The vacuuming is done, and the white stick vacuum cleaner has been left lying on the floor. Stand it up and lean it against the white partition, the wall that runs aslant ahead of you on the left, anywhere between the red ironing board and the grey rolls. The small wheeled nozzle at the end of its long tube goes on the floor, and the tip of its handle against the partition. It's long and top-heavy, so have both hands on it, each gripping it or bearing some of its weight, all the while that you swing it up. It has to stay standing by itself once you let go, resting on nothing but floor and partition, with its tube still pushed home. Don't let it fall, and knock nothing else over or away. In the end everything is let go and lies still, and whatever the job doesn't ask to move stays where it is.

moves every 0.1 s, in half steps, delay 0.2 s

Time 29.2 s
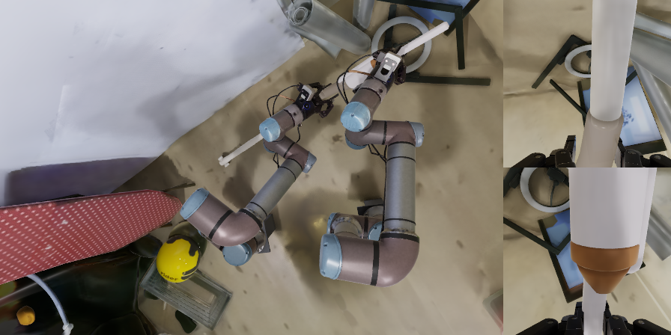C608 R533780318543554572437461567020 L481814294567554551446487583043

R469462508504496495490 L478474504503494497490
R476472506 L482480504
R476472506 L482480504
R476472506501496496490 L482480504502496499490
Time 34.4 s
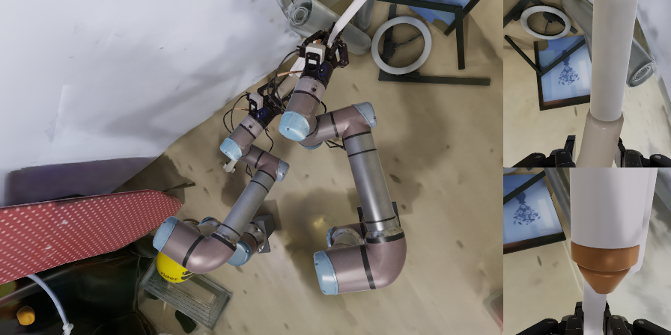C608 R486728324530533589417464542020 L447774296558531575425485564043

R464472505501494496490 L475482501503494497490
R462470504504494495490 L475480501503492497490
R464470505504494495490 L475480501503492497490
R472478505503496497490 L481486501501494498490
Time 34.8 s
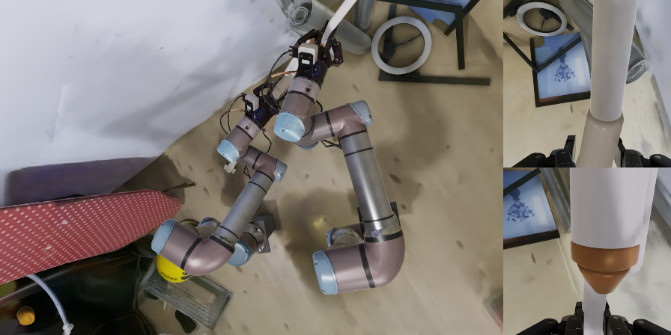C608 R482724324528532590415464539020 L444771296557529577423485562043

R472478505503494497490 L481486503501494498490
R470478504503494497490 L481486503501494498490
R468476504503494497490 L479484502501494498490
R464472505503494497490 L477482502503494497490
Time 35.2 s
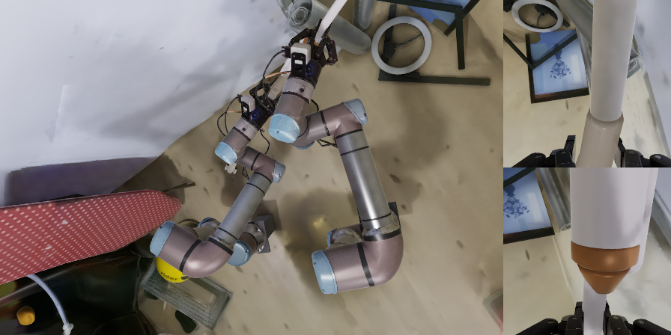C608 R478721324527530592414465537020 L442769296555528579422485560043

R462472504503494497490 L475482501503492497490
R462472504503494497490 L475480501503492497490
R462470504503494497490 L475480501503492497490
R464470505503494497490 L475480501503492497490
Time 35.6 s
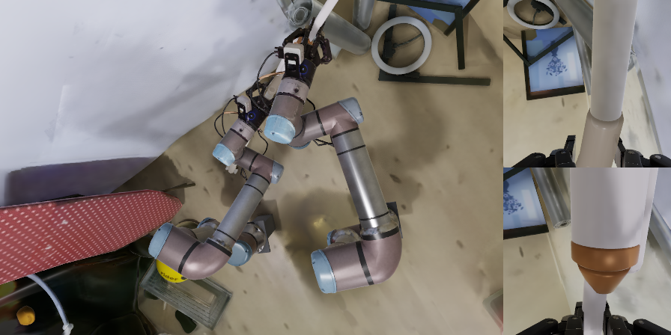C608 R474717324525528593412466534020 L439766296553526580420485558043

R472478505501494496490 L481486503501494498490
R472478505501494496490 L481486503501494498490
R470478504503494497490 L481486503501494498490
R466476503503494497490 L479484502503494497490
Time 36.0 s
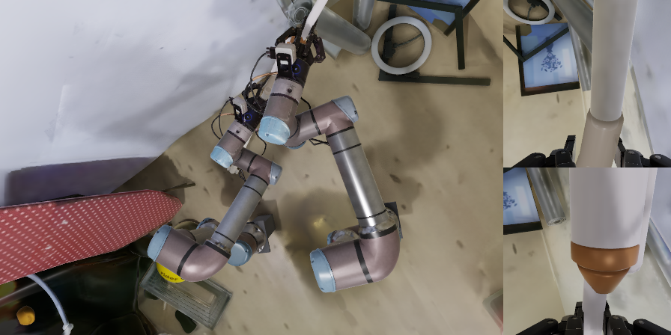C608 R470713325523527594411466531020 L437763296552524582418485556043

R464474505504494495490 L477484502503492497490
R462472504504492495490 L477482502503492497490
R462472504504492495490 L477482502503492497490
R462472504504492495490 L477482502503492497490
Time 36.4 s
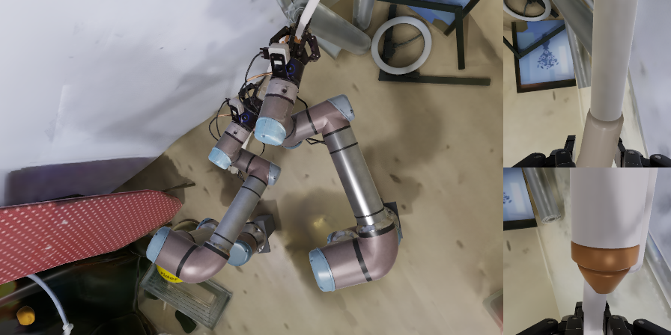C608 R466710325521525595410467528020 L434760296550522584417486553043

R462472504503492497490 L474482503503492497490
R470480504503494497490 L481486503502494499490
R470478504503494497490 L481486503501494498490
R470478504503494497490 L481486503501494498490
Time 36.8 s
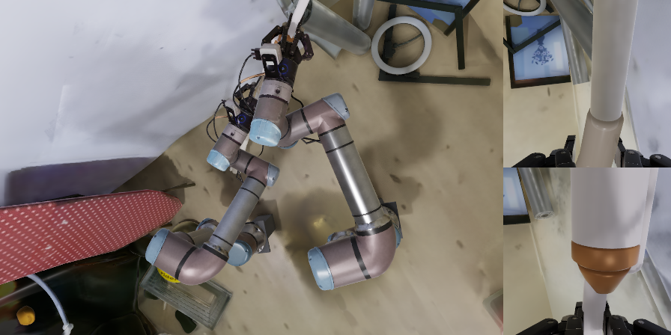C608 R462706325518523596409468525020 L431757296548520586415486551043

R466476503503494497490 L479484502503494497490
R464474505503494497490 L479484502503492497490
R462472504503492497490 L476482504503492497490
R462472504503492497490 L476482504503492497490
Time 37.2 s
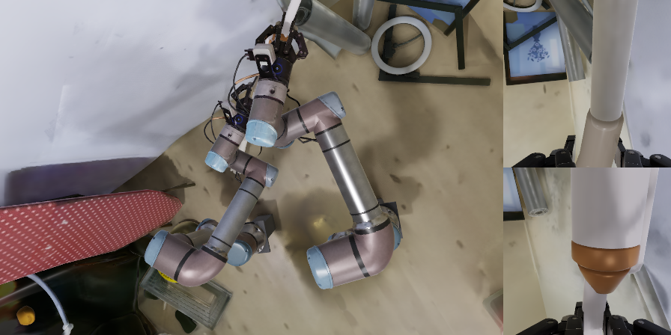C608 R458703325516522596408469522020 L429755296546518587414486548043

R460472504505492495490 L476482504503492497490
R460472504505492495490 L476482504503492497490
R468478502503494497490 L482486504501492496490
R468478502503494497490 L482486504503492497490
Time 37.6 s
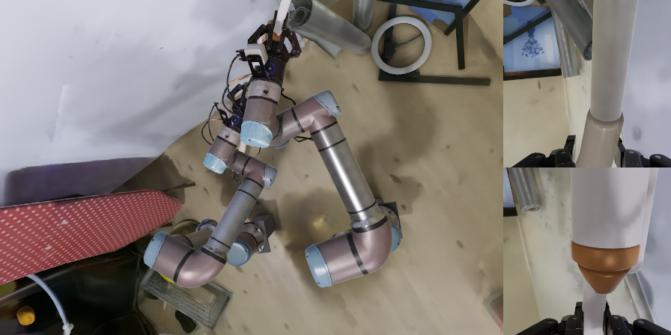C608 R453699325513520597407470519020 L426752296543516589412487546043

R468478504503494497490 L482486504503492497490
R466476503503492497490 L481484503503492497490
R464474505503492497490 L479482502503492497490
R462472504505492495490 L479482502503492497490
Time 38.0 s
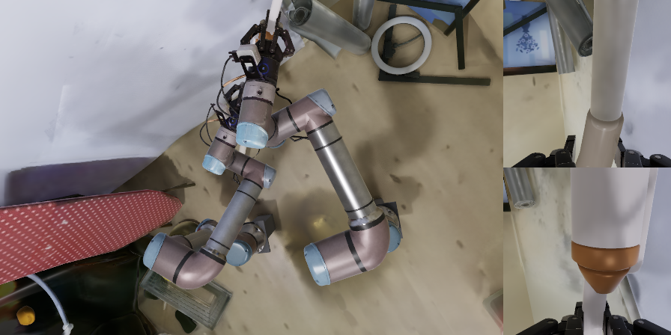C608 R450696325511518598406471516020 L424750296541514590410487543043

R460472504505492495490 L476480504503490497490
R460472504505490495490 L476480504503490497490
R460470504505490495490 L476480504503490497490
R470478504503492497490 L482486504503492497490
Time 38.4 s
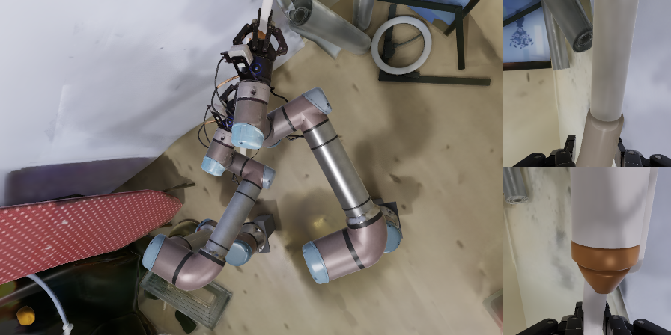C608 R445692325508516598405472512020 L421747296538512592409488539043

R470478502503492497490 L482486505503492497490
R468478502503492497490 L484486506503492497490
R466474503505492497490 L482484505503492497490
R464472503505492497490 L479482507503490497490
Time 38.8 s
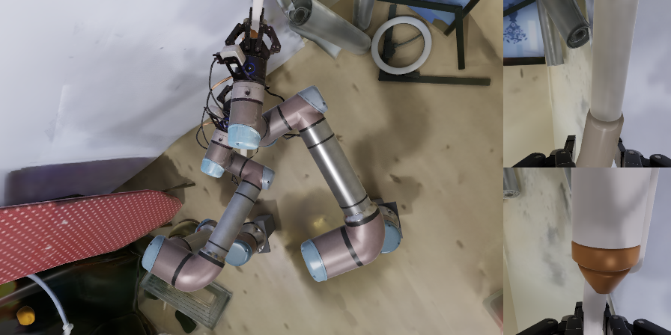C608 R441689325505515599404473508020 L419744296535509593407488536043

R462472502505492495490 L479480507503490497490
R460470502505490495490 L479480507503490497490
R460470502505490495490 L479480507503490497490
R460470504505490495490 L479480507503490497490
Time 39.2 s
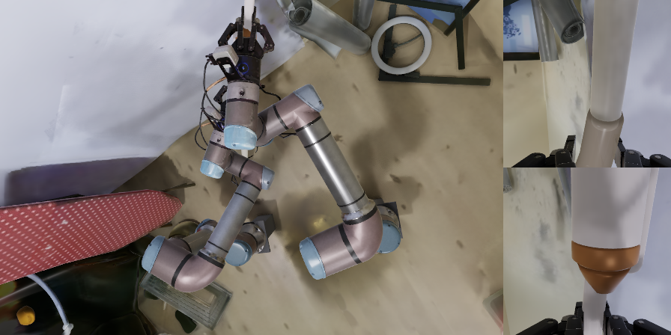C608 R437686325501512599403474504020 L416742296532507595406489532043

R468478504503492497490 L484486504503492497490
R468480504505492497490 L484486506503492497490
R468480504505492497490 L484486506503490497490
R464476503505490497490 L484486506505490497490
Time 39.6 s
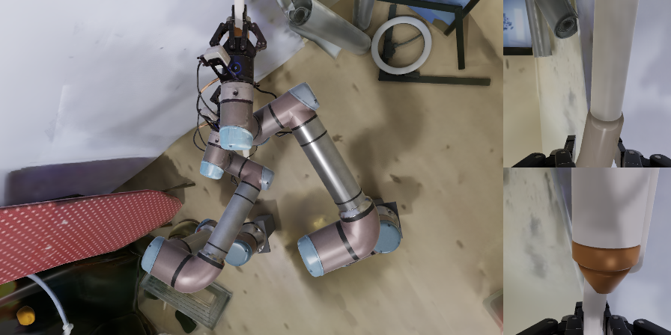C608 R432682325498511599403476500020 L414739297528505596405490529043

R462474502505490495490 L481484507505488495490
R460472502505488495490 L481482507505488495490
R460472502505488495490 L481482507505488495490
R460472504505488495490 L481482509505488495490
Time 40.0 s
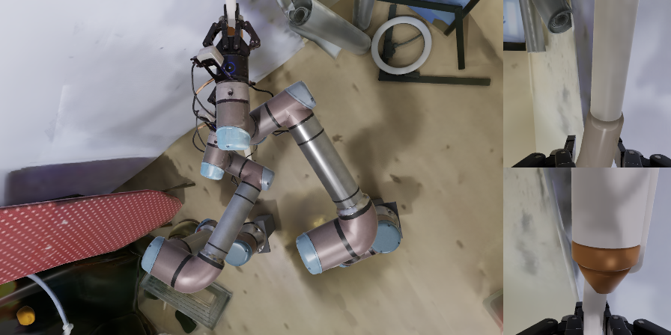C608 R428679324494509599403477496020 L411737297524502597404490524043

R460472504505488495490 L481482509505488495490
R468480504505492495490 L485488508503490497490
R466482503505490495490 L487490509503490497490
R466482503505490495490 L487492511503488497490
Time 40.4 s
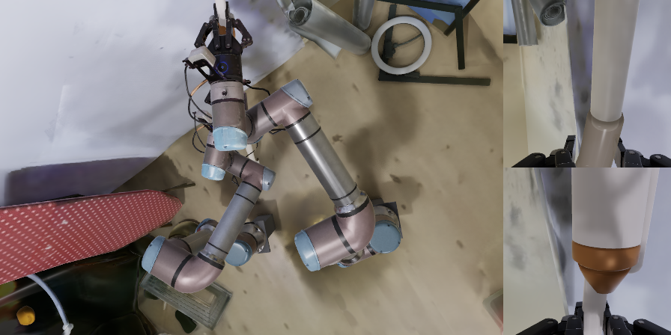C608 R423675324489506599403479490020 L409734297520499598402492520043

R462480502507488496490 L484490512505486495490
R458480503507486496490 L484490514505486495490
R456478503507486496490 L482490514505486495490
R456478503508486494490 L482488514506484493490
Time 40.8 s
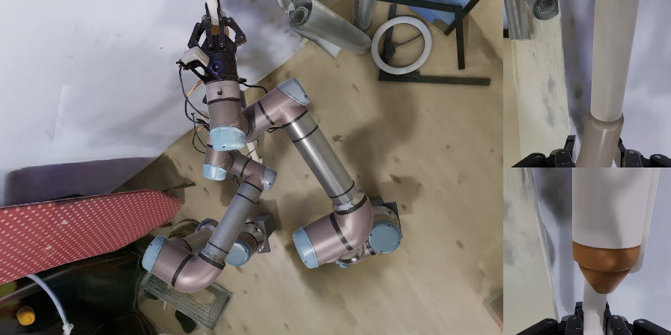C608 R420672324485504599403481486021 L407732298515497599401493515043

R454478502508486494490 L482488514506484493490
R460480502507486496490 L484490512505486495490
R460482502508486494490 L486492515507484496490
R458482503508484494490 L485492517507484496490
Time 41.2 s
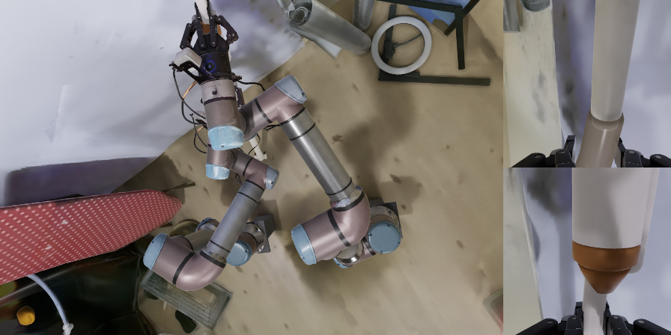C608 R414669324479501598404484479020 L405730299509494599401495509044

R456482503510482494490 L487492519508482494490
R454482502510480494490 L487494519510480494490
R456484503510480494490 L487494519508480494490
R458486503510482494490 L488494520508482494490
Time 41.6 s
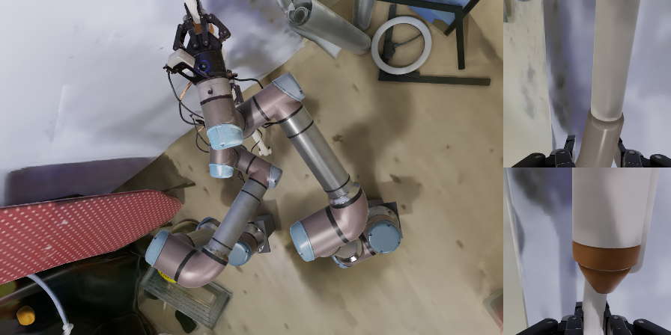C608 R409667324472498596405486472021 L402728301502490600400497502044

R468490504507486496490 L492498514505486495490
R470492504507486496490 L493498517507486496490
R472494505507486496490 L495500517507486496490
R472494505508484494490 L497500520507484496490
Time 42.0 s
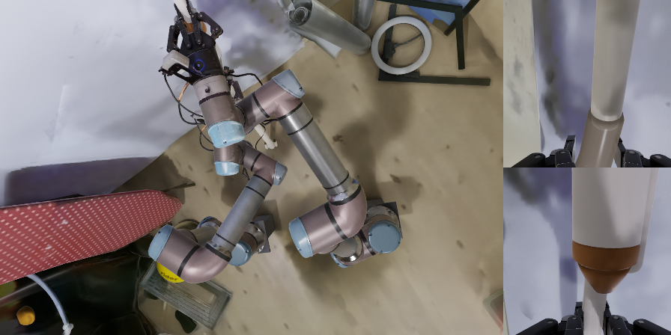C608 R405664323465496594407489465020 L401727302495487599400499495044

R472494505508484494490 L497500520507484496490
R474494505508486494490 L499500520507484496490
R476496504507486496490 L497500518505486495490
R478496504507488496490 L499500518505486495490
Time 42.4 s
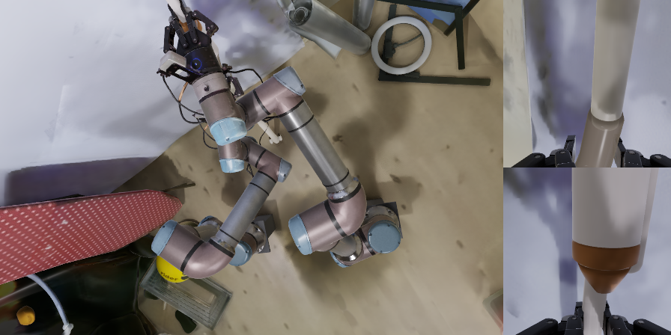C608 R401663323459493591409492459021 L400727304488483598401501488044

R480498505507488498490 L500502516505488497490
R484500506505492497490 L501502513503490497490
R486500507505492497490 L501502513504492499490
R488500505505492497490 L503502513505492497490
